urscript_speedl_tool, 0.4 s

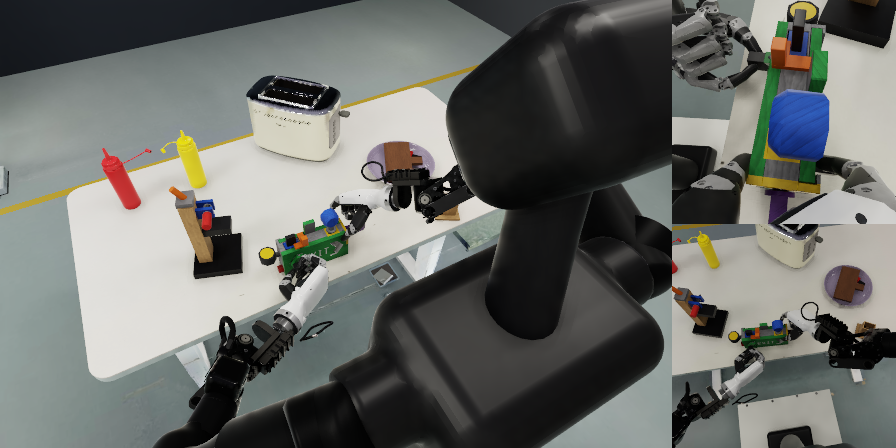R 1 739 623, -60 72 -36, -52 0 86, 46, tips -21 110 187, -21 174 203, -34 117 152, -55 123 145, -76 129 139. L -85 768 532, -36 41 84, 92 0 39, 14, tips 21 137 171, 23 188 182, 30 145 130, 52 150 125, 74 154 119. Camera 811, 0 75 66, 100 0 0

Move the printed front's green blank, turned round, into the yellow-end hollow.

speedl(in_tool([0.000, 0.000, 0.000, 0.00, 0.00, 0.00]), a=5) # right
rq_move(255) # right
set_thumb([0.000, 0.000, 0.000]) # right
set_index([0.000, 0.000, 0.000]) # right
set_middle([0.000, 0.000, 0.000]) # right
set_ring([0.000, 0.000, 0.000]) # right
set_little([0.000, 0.000, 0.000]) # right
speedl(in_tool([0.110, 0.028, -0.081, 0.03, 0.31, 0.35]), a=5) # left
rq_move(255) # left
set_thumb([0.000, 0.000, 0.000]) # left
set_index([0.000, 0.000, 0.000]) # left
set_middle([0.000, 0.000, 0.000]) # left
set_ring([0.000, 0.000, 0.000]) # left
set_little([0.000, 0.000, 0.000]) # left
